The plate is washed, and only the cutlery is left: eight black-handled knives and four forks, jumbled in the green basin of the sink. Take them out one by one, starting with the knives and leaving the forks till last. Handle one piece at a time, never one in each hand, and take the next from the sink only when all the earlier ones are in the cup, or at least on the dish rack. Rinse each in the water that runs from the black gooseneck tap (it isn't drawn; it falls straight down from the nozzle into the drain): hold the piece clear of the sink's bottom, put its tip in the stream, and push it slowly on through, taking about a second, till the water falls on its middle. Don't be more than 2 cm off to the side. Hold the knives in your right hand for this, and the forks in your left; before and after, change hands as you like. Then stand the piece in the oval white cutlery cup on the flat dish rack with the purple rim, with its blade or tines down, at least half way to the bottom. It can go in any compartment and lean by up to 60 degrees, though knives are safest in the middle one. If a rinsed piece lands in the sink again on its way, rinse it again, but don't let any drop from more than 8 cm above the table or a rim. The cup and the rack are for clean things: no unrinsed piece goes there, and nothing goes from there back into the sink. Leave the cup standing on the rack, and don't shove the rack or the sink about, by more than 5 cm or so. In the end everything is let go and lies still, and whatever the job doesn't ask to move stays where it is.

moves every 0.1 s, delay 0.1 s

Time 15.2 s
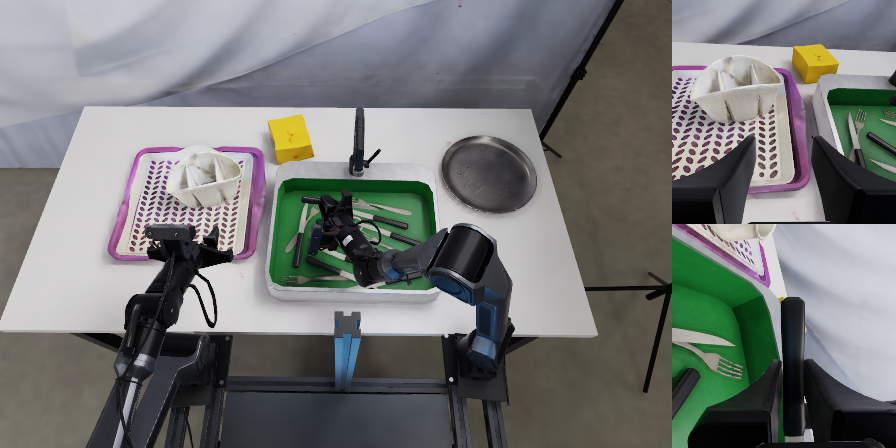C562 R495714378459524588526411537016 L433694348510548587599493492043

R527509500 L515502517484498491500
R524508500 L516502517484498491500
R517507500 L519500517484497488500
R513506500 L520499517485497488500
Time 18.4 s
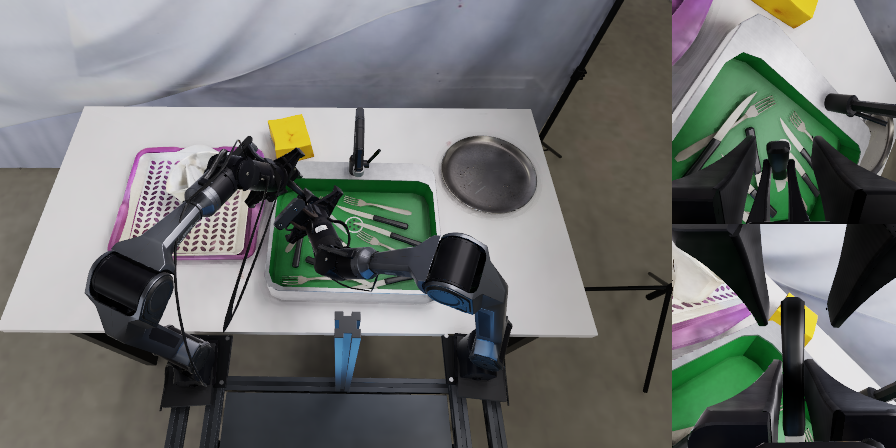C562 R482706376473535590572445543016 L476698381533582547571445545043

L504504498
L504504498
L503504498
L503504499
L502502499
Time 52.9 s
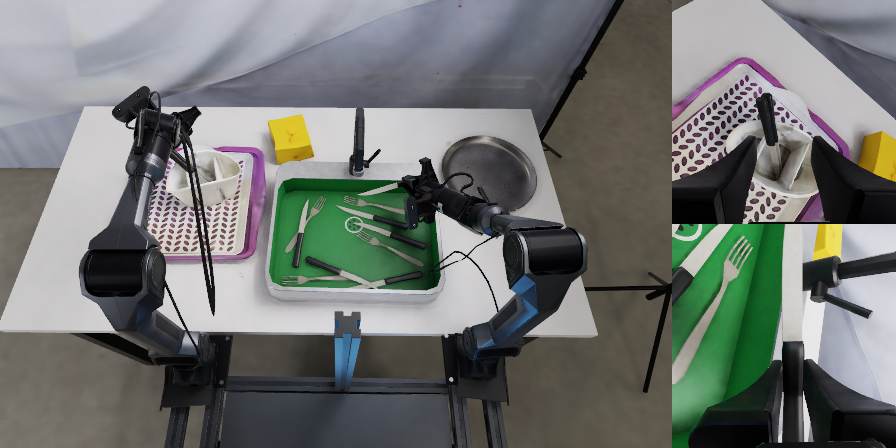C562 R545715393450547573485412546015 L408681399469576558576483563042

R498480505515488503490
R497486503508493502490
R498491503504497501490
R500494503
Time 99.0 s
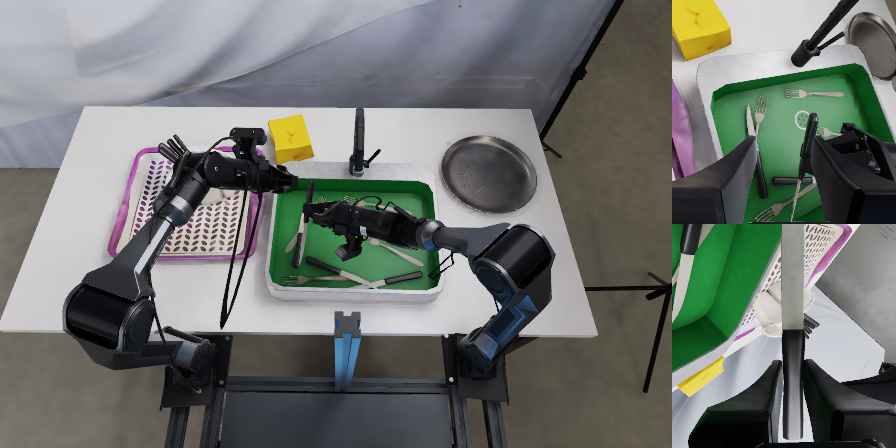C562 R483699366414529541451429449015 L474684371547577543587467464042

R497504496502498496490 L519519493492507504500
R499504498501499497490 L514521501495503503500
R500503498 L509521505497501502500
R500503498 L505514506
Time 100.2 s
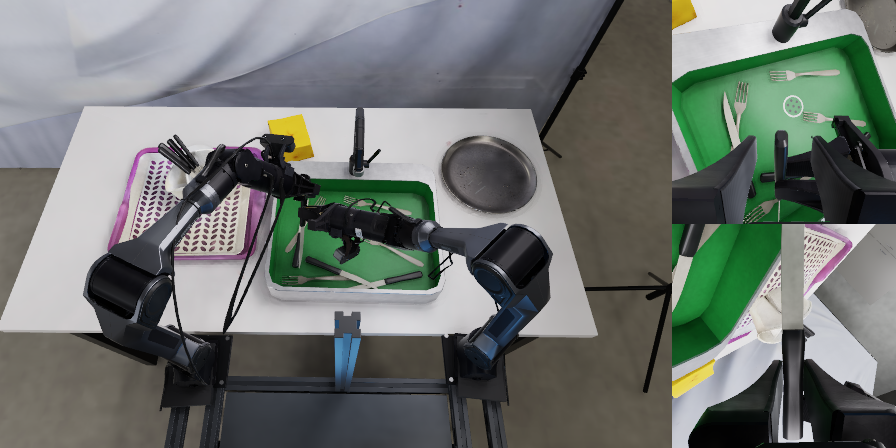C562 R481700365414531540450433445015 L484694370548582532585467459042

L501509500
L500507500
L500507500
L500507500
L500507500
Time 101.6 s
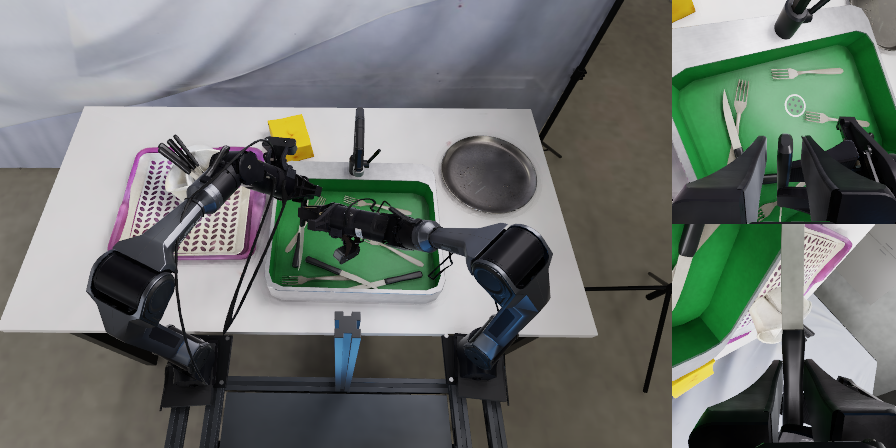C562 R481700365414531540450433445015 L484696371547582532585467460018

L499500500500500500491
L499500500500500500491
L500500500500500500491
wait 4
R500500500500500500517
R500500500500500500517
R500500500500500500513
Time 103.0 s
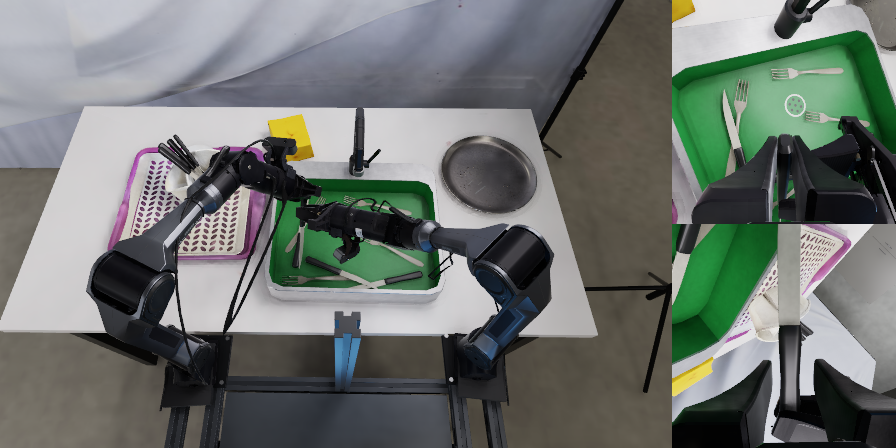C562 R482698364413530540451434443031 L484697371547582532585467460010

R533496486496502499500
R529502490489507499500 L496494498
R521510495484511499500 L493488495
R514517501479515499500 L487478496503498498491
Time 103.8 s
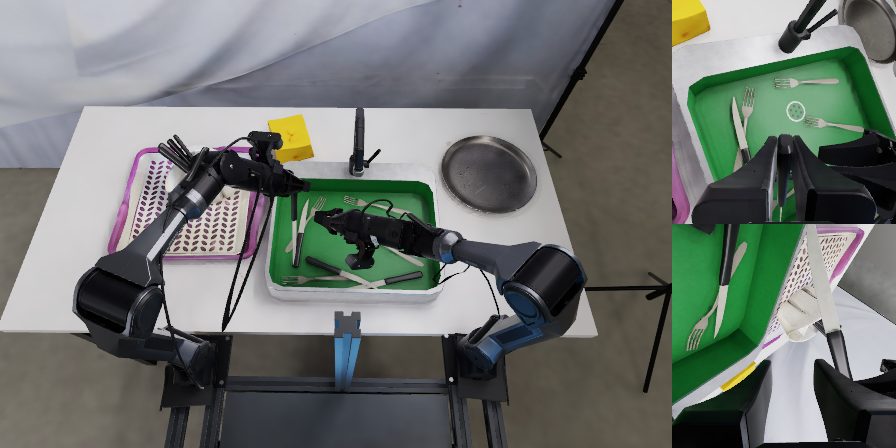C562 R492701362423544547441423475031 L478688371549576542586466461010

R503515505479519502500 L478479523519488492491
R503516504479519502500 L478480524519487492491
R503517503479519501500 L477480524519486492491
R503519502479519500500 L475481523518485493491
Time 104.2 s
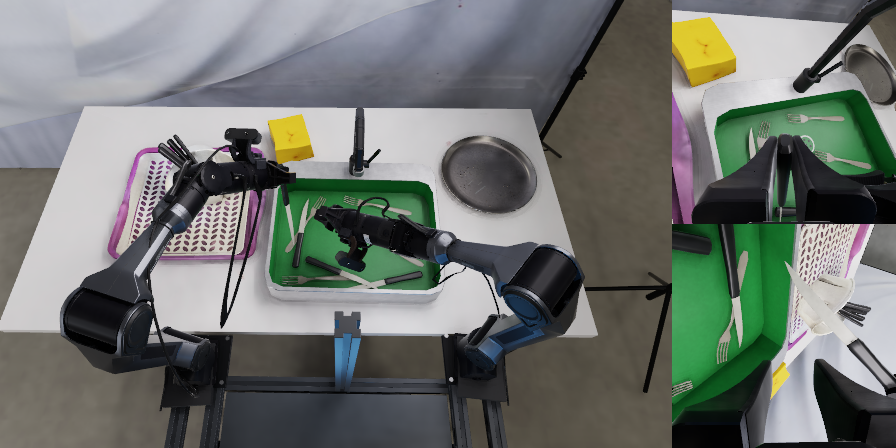C562 R493703362431551551440420499031 L472684378549564559587466466010

R503519501479519500500 L473481522517484493491
R503519500479519501500 L471481521516483494491
R503519499479520501500 L470481520516482495491
R503519498479520501500 L467481518515481495491
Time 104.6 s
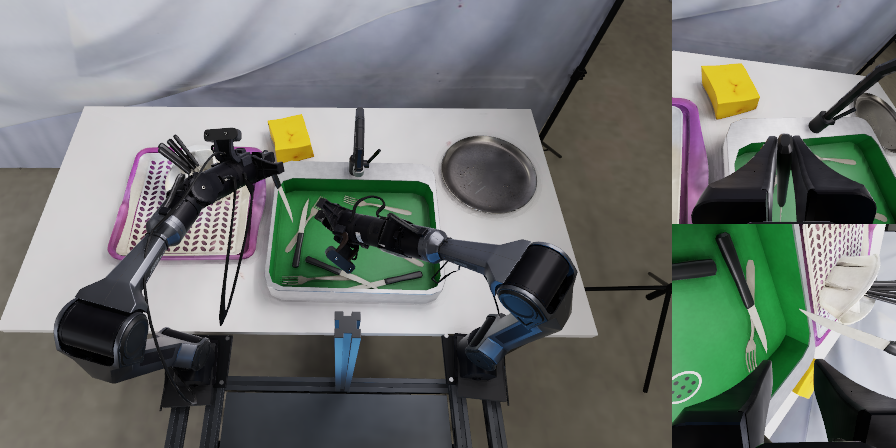C562 R494707363440561552443422527031 L464680385541549577590465475010

R503519497479520500500 L465481517514480496491
R504518496480520500500 L463482514513479497491
R504518495480520500500 L462482513512479498491
R504518494480520500500 L462482510511479499491
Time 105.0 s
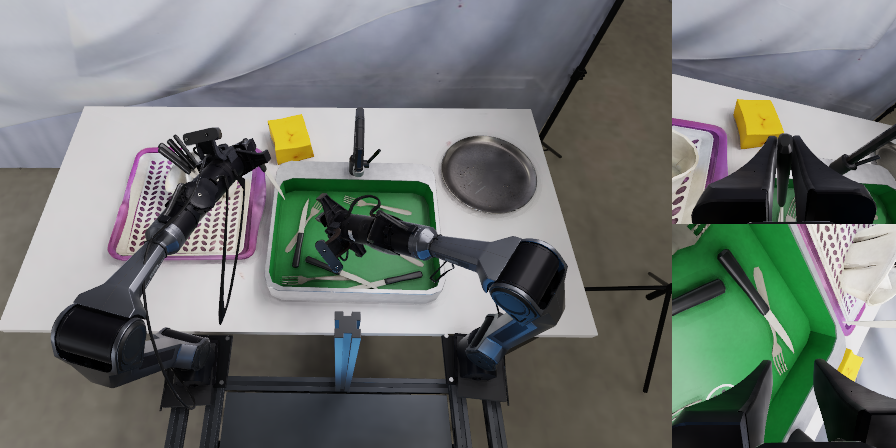C562 R495711361452572550454431555031 L452675392521535591593463493010

R503518493480520500500 L461482509510478499491
R503517492481521499500 L461484506508478500491
R503517492481521499500 L461485504507478501491
R504517491481521498500 L462487502505478502491
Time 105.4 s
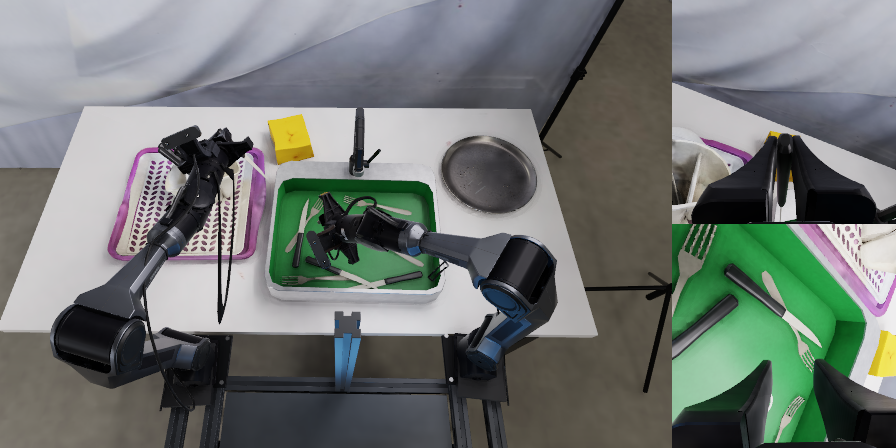C562 R495714359460580546466441573031 L440671394500527596592462511010

R504517490481521498500 L462487501504478502491
R504517489481521497500 L463488500503478503491
R504517489482521497500 L464486500503478503491
R505517488482521496500 L465487498502478504491
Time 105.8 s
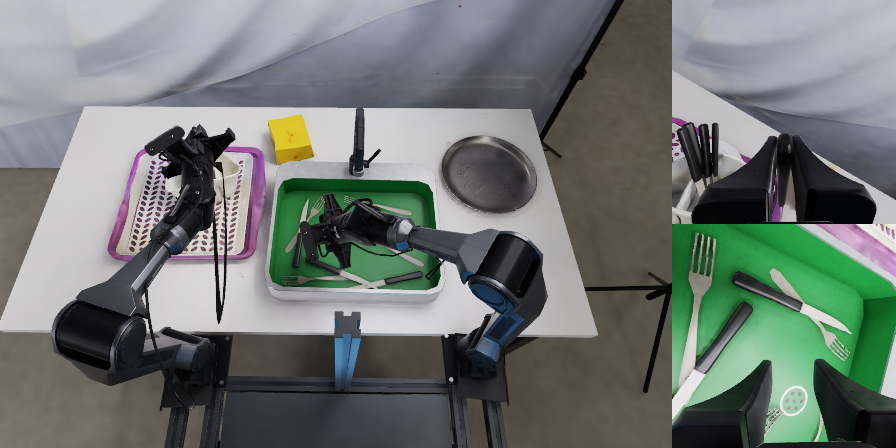C562 R496717356471588538483456588031 L427669394474524594587464533010

R505516487482521496500 L466488496501479504491
R505516486482521495500 L468490495499479504491
R504516486483521495500 L469492494498479504491
R504517485483521494500 L472498495497479504491
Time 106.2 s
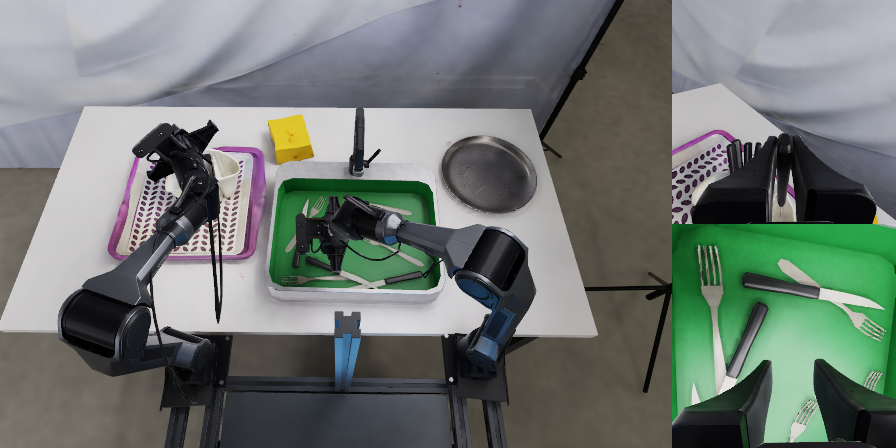C562 R497721352483595527505474596031 L413667393448524582576469557010

R504517485483521493500 L475504496497479504491
R505519484483521492500 L486515502499486503491
R505521484484521492500 L497523506500493502491
R505528484485520491500 L504528510
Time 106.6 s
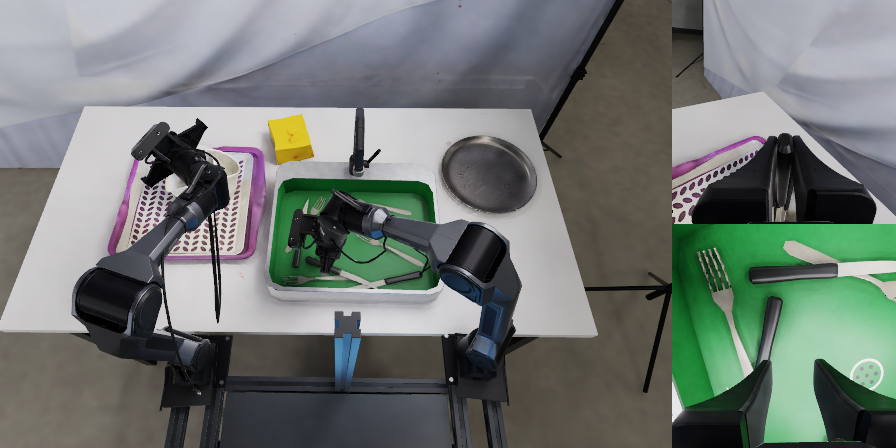C562 R497724348494599514526488596031 L406673392432526569564474572010

R504534485486519491500 L507531512
R504526488490513493500 L507529511502501502491
R503516492493508496500 L507524510503501502491
R503507494496504498500 L506518509503501502491
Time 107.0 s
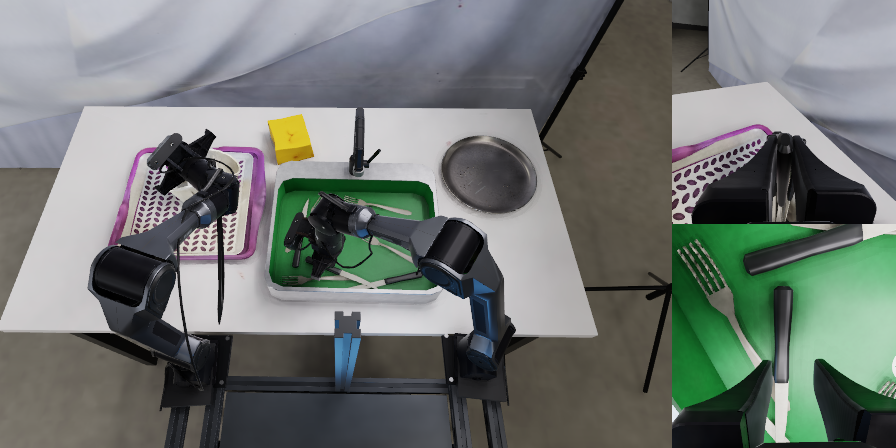C562 R497731345501600505540495591031 L407685394432526568563475573010

R502505496497502498500 L505509507503502501491
R503505496498501498500 L505506506503502501491
R503505496498501498500 L505506505502502501491
R503505496498501498500 L505507506502502501491
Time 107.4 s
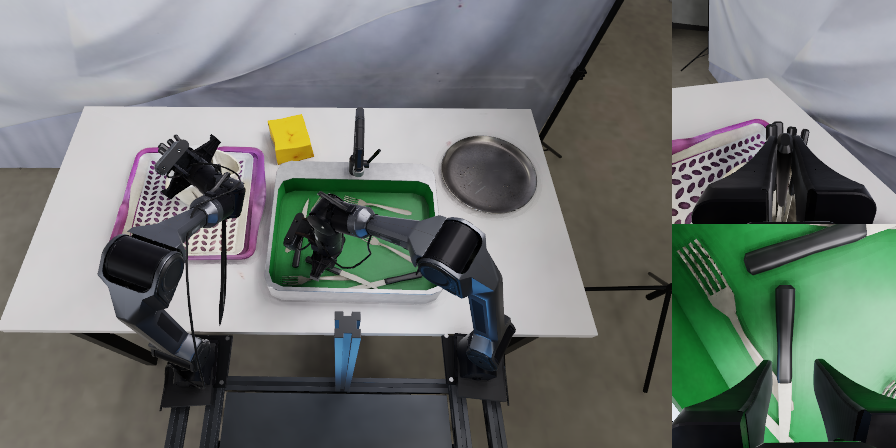C562 R497731345501600504540496591031 L408689395431525568563474573010

R503504497 L505506506502502501491
R502502498 L505505505502502501491
L504505505502502502491
L504506504502502502491
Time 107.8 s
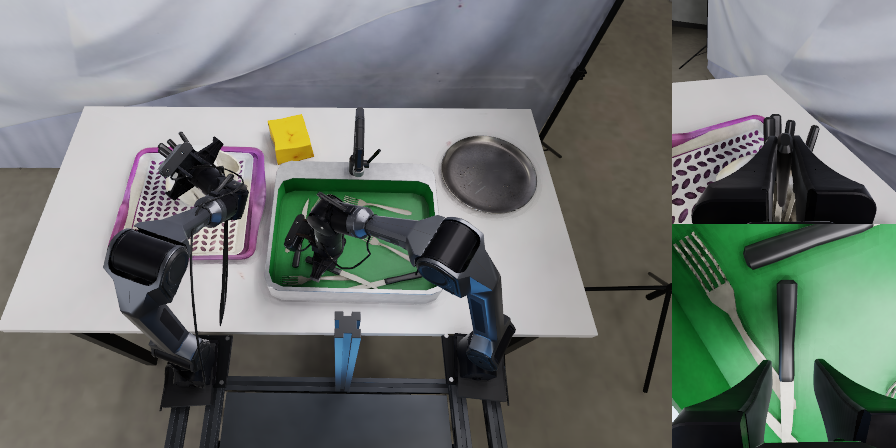C562 R498732344503600503541496591031 L409692397432525568563473573010

L504505504
L503501503
L503497503
L503496503
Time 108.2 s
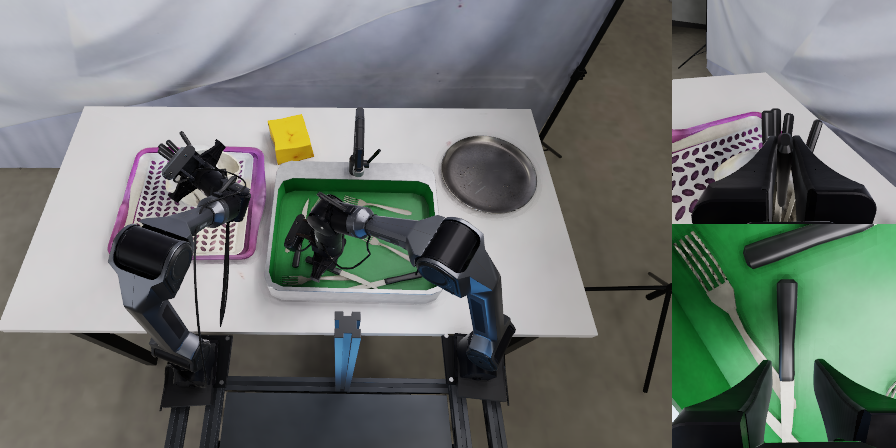C562 R498732344503600503541496591031 L409695397432525568563474573010

L503496503
L503496502
L502496502
L502497501
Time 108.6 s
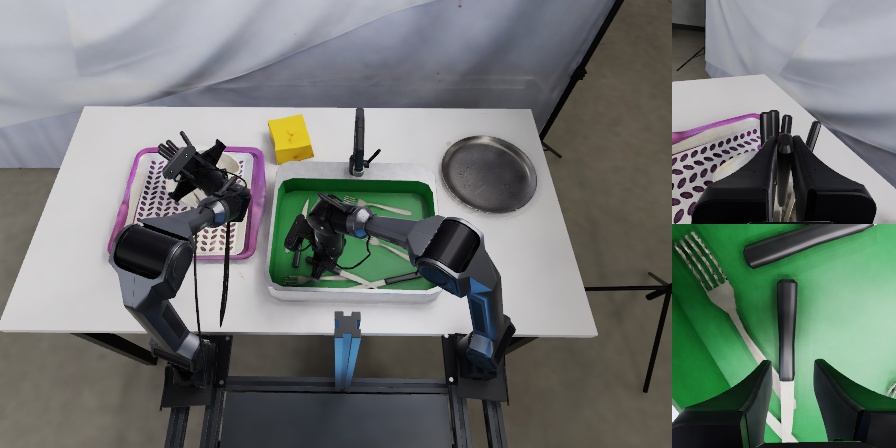C562 R498732344503600503541496591031 L409694397432524569564474572010

L501499501
hold
hold
hold
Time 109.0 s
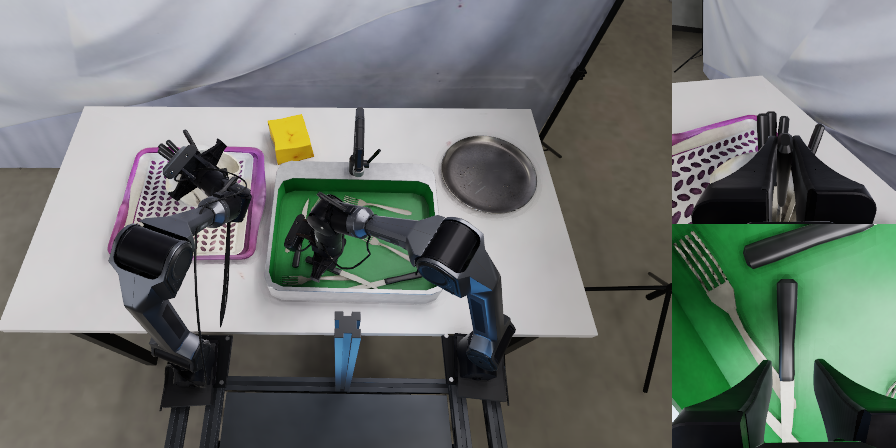C562 R498732344503600503541496591031 L410694398432523570565474571010

hold
hold
R500506500500500500494 L500500500499500500533
R499511500500500500494 L500500500499500500533
R499518500 L500500500500500500524
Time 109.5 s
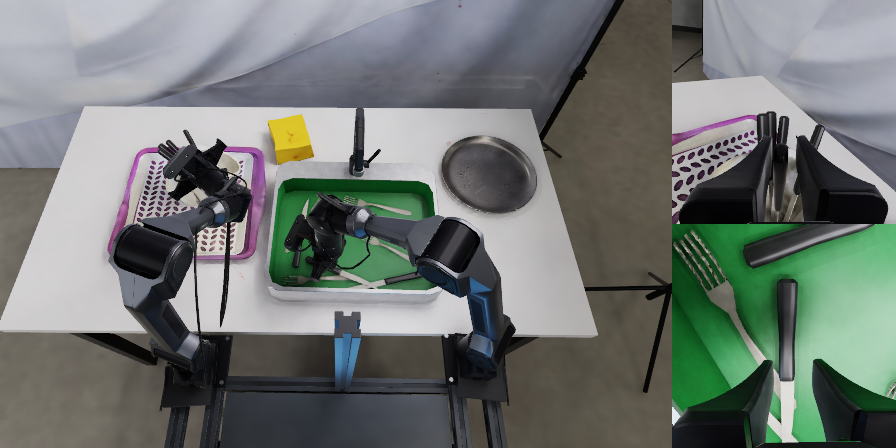C562 R498733344504600502541496591028 L410694398432523570565473571028

R499522500 L500500500500500500505
R498521501 L504496495
R497520502 L508492491
R497512502 L512488485
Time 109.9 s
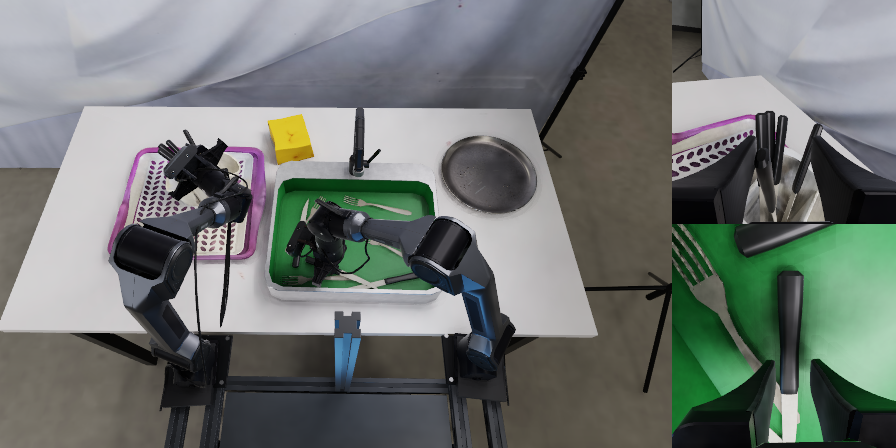C562 R499739343505600501541497591026 L411693397433523571565473571042

R497506502 L512487482
R498502502 L511488482
R498501502 L506493487
R498501502 L504495488
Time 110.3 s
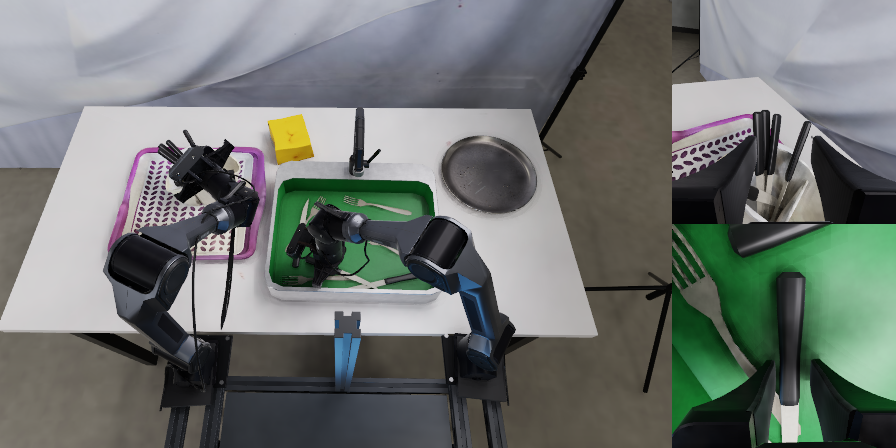C562 R498741343505600501541497591026 L416689393433522571566473570042

R499501501 L503495489
L504495490
L503496491
L503496491
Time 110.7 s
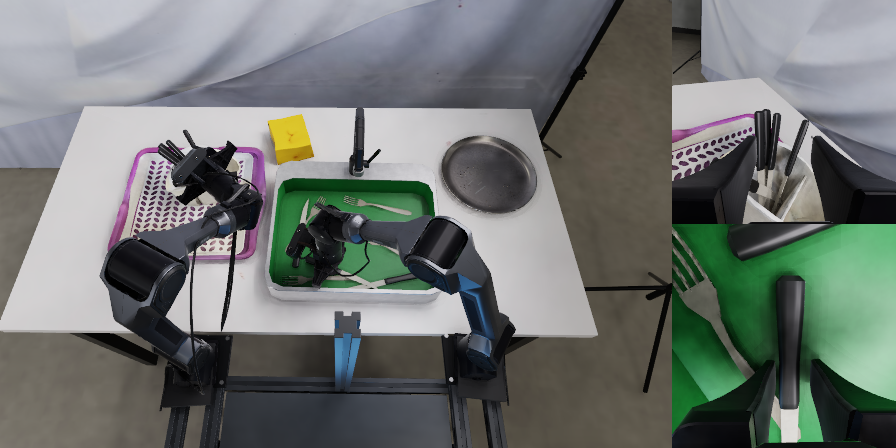C562 R498742344504600502541497591026 L418687391433522571566473570042

L503496491
L502496491
L501497493
L500499495
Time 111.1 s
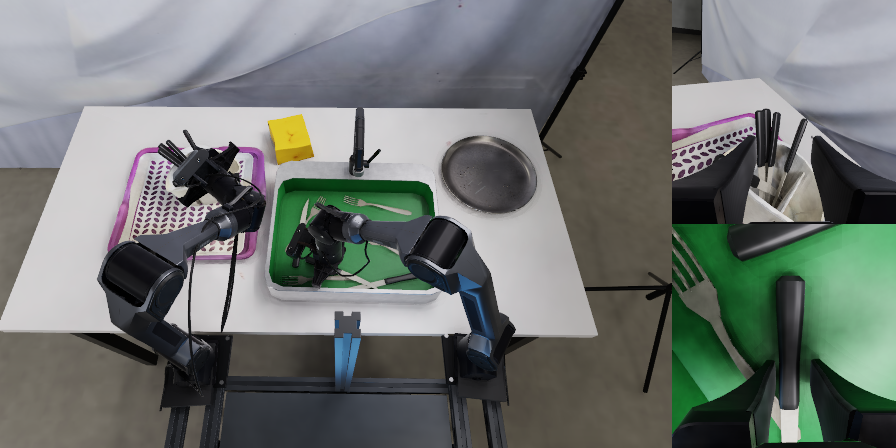C562 R498742344504600502541497591026 L420685389433522571566473570042

L499500496
L498500497
L498500497
L498500497
L498500498
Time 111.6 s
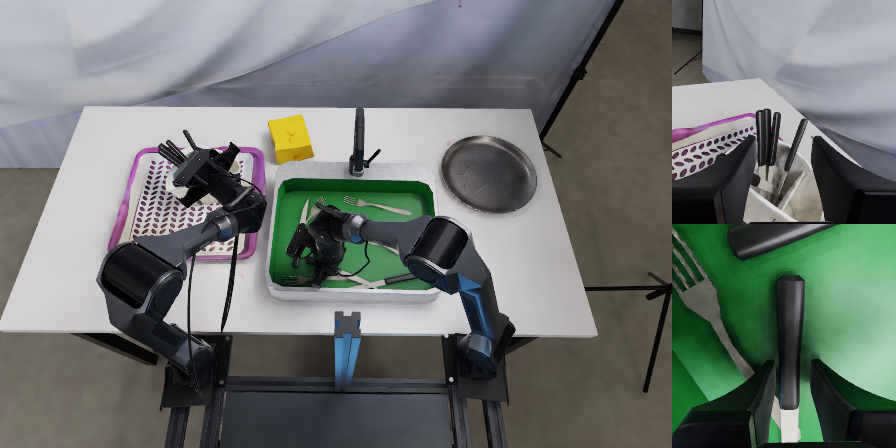C562 R498742344504600502541497591026 L420685388433522571565473571042

L498501498
hold
hold
hold
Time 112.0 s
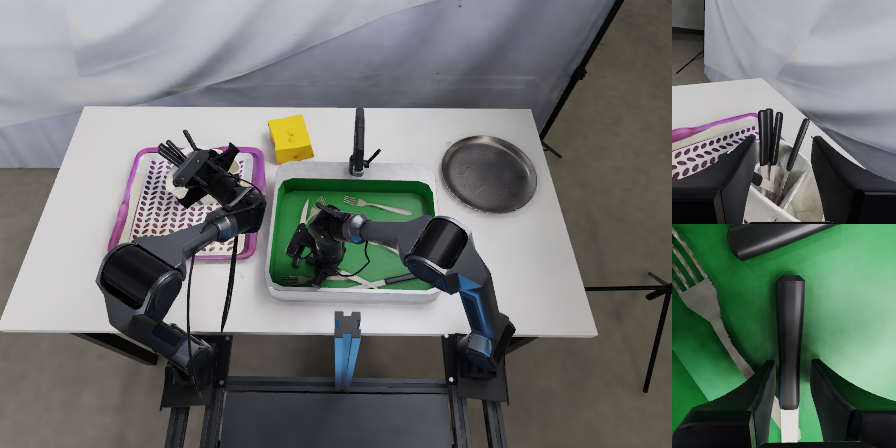C562 R498742344504600502541497591026 L419685388432523570565473571042

hold
R500500500500501500474
R500500500500501500474
R500500500500500500485
R500500500500500500485
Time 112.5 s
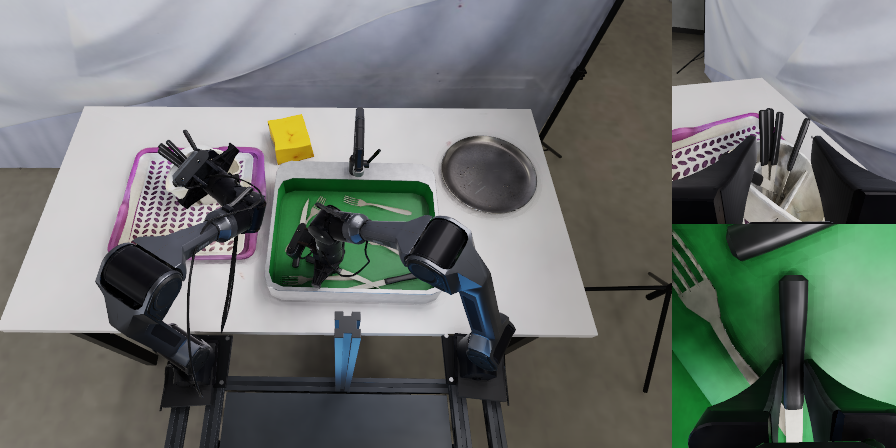C562 R498742344504600502542497591016 L419685388432523570565474571042

R500500500500500500485
R499500500
R500500500
R500500500
hold
R500492500 L500499502500503498500
R500483500 L499499503500506497500
R500470500 L499499506501513495500
R499458501 L500499508501517494500
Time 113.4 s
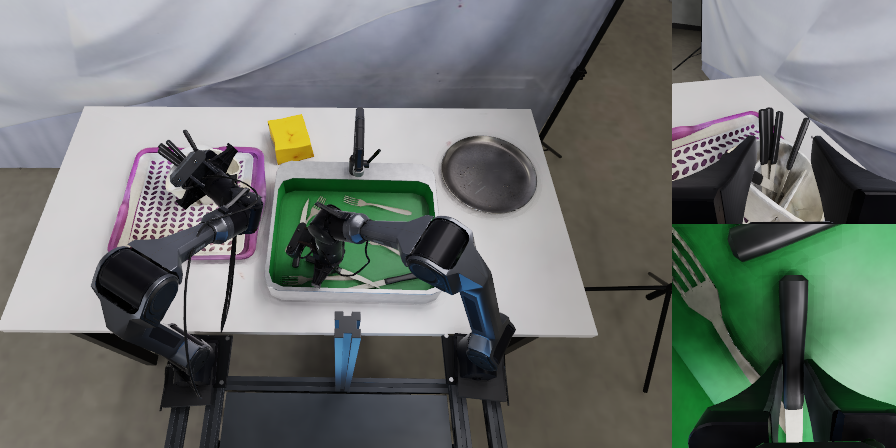C562 R498739344504600502542497591016 L418685387436525573567472568042

R497453504504499500490 L502498508501520494500
R496453508507498499490 L504497507501521494500
R492462515514496497490 L505497504500522496500
R489469522520495494490 L506497502500522497500
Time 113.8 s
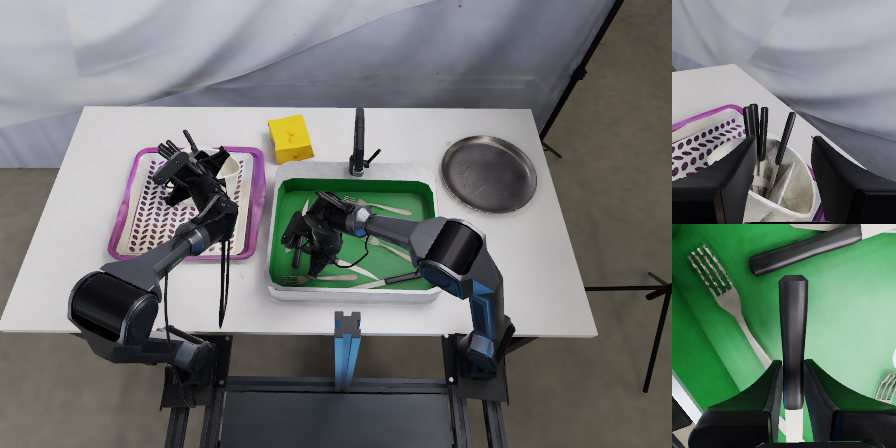C562 R496726345503600508540491591016 L418684388454528585578467553042

R487476527524495493490 L507497499498521499500
R486480529525495493490 L508497496497521500500
R486486529525495493490 L508497493496520502500
R486488528525495493490 L508498490495520503500
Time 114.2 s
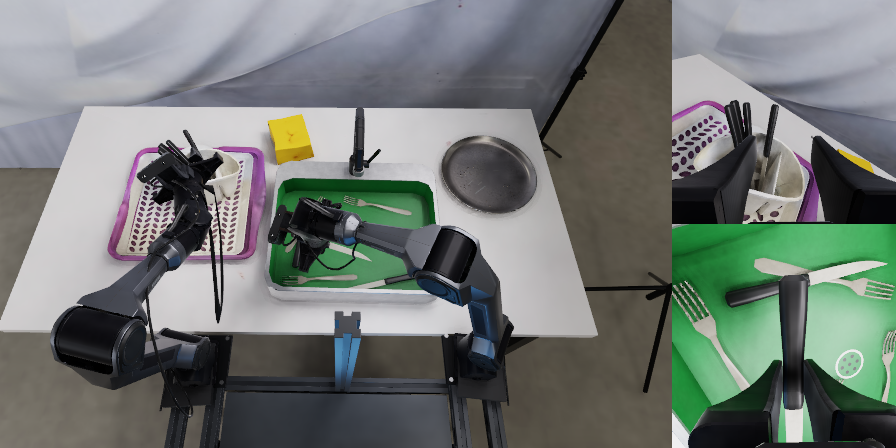C562 R491720353507595531534468589016 L418683387471529591586467538042

R485487528525495493490 L507499488494518505500
R483486528526494494490 L506499486493517506500
R482485528526494494490 L505500483491516508500
R482485527526494494490 L503500481490515509500
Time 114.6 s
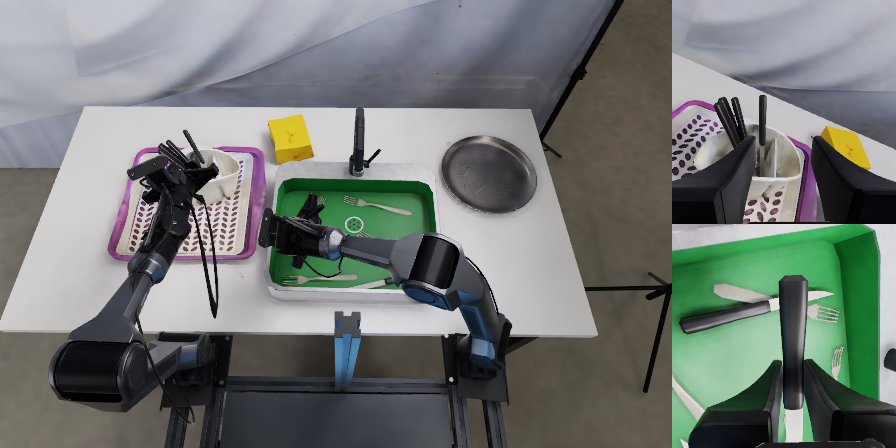C562 R486718360511583555524444579016 L420682383487533593594473522042

R481484527526493495490 L502500479489514510500
R481483525526493495490 L500499478488513511500
R481483524525493495490 L498497477488510511500
R483484521523493496490 L496496478488507509500
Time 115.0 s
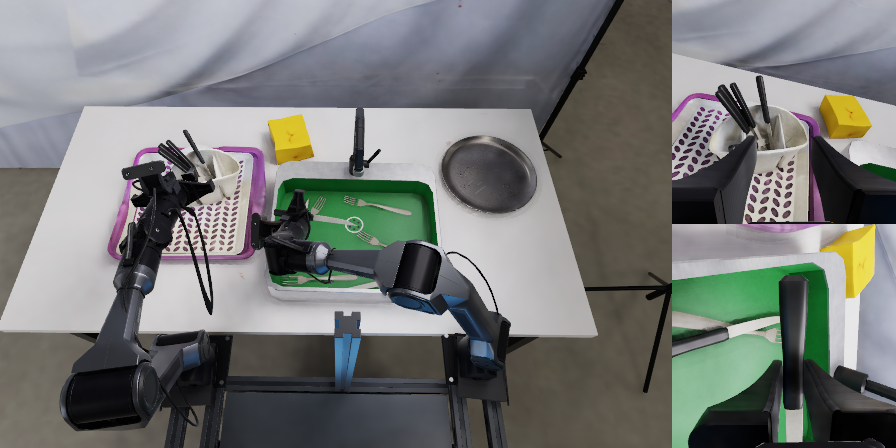C562 R481715368510564576514423563016 L420683375497544590599486510042

R486485517519494497490 L495496482490505507500
R490487513515495498490 L495496486492503505500
R494490510512496498490 L496496489494502503500
R497492508510497498490 L496496490495501503500
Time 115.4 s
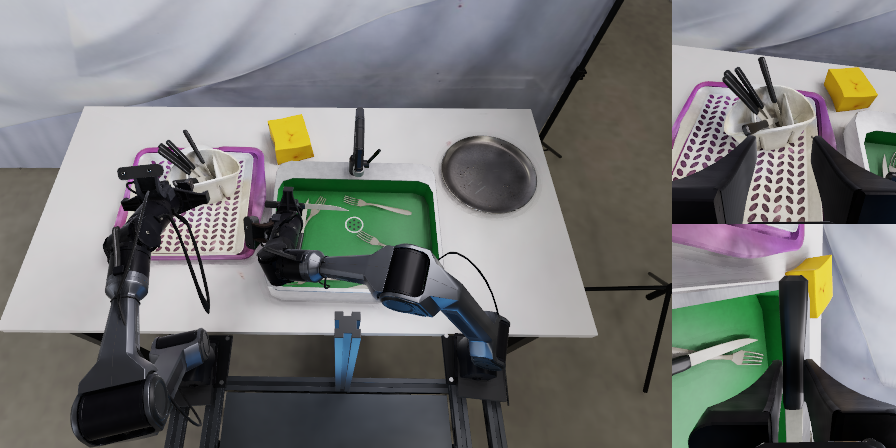C562 R477711373506548587508413548016 L419683369499554584600495505042

R498493507509498498490 L496496491496501503500
R497494507509498498490 L496495492496501503500
R498494507509497498490 L496495492496500503500
R499494506508498498490 L496495493496500502500
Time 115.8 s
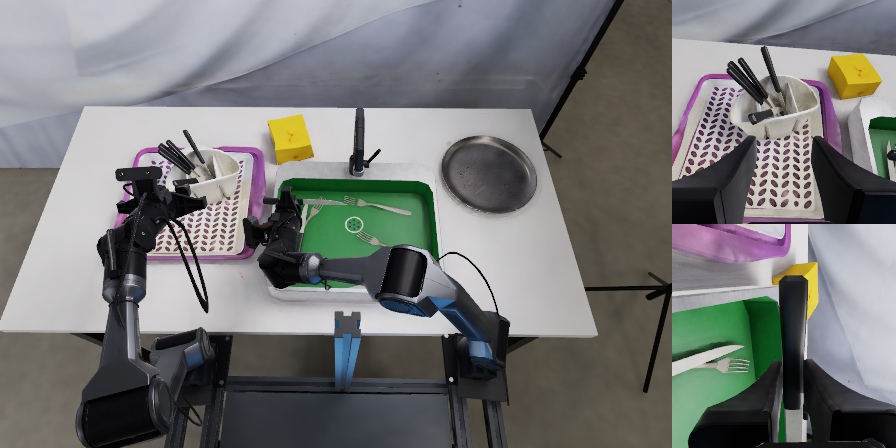C562 R476710375504541591505409541016 L418683365498558581600499503042

R499495504506499498490 L497495496
R499495503504499499490 L498496498
R500496502 L499495500
R500496502 L499495501
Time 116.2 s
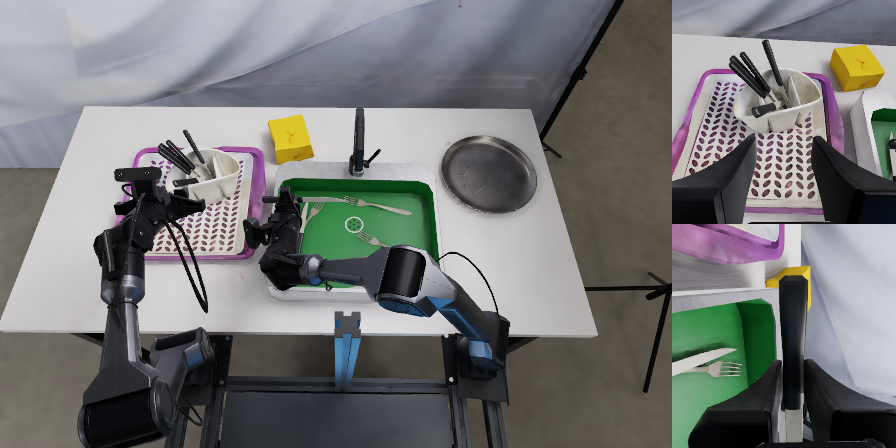C562 R475710376503538593503407538016 L417683364497561580600500503042

R500496502 L499495501
R500496502 L499495501
R501497501 L499496501
R501498501
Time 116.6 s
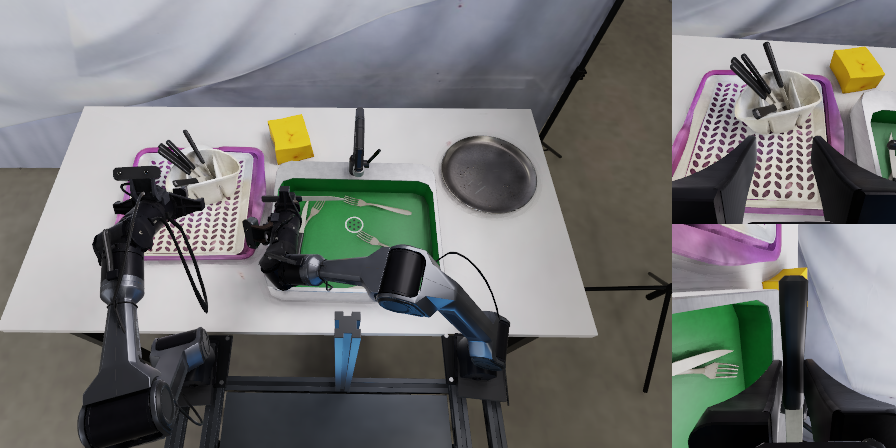C562 R475709377502536593503407536015 L417682364497560580600500503042

hold
hold
hold
hold
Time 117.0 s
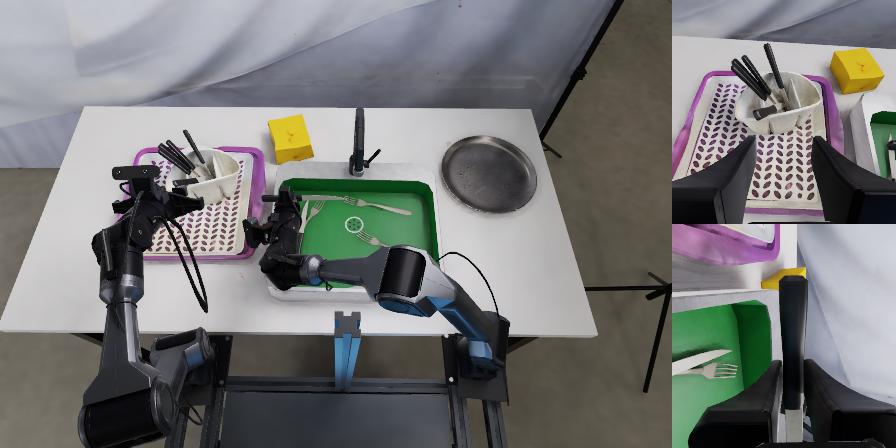C562 R475709377502536593503407536015 L417681364497560580600500504042

hold
hold
R505500500
R509501500
R517501499
